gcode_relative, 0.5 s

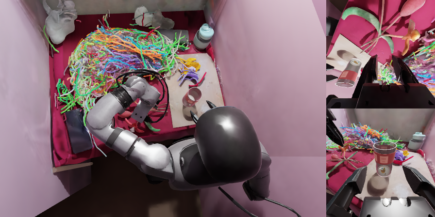R 190 -96 85, 88 43 -19, 44 -90 -1, 80. L 235 113 104, 16 -9 -98, 62 78 3, 31. Camera 29 187 852, 22 -16 -96, -14 -98 13

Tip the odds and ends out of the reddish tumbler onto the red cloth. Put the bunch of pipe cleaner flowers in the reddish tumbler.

T2 G91 G1 X-21.6 Y10.1 Z-4.4 A8.4 B7.1 C-2.3 S30.4
